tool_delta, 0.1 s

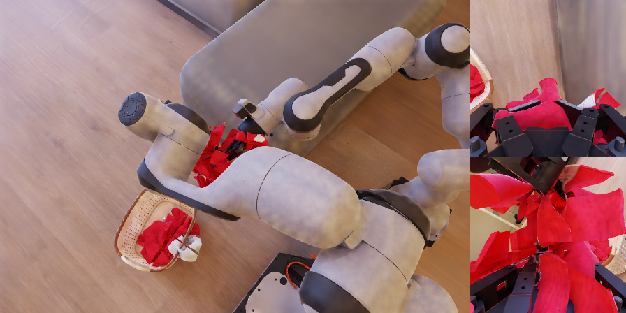R -47 802 350, -73 32 -60, -16 78 61, 13. L -113 786 391, 26 94 22, 73 -34 59, 13. Camera 1200, 0 91 41, 100 0 0

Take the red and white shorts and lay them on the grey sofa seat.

R504498500501500500487 L495502503500498499540
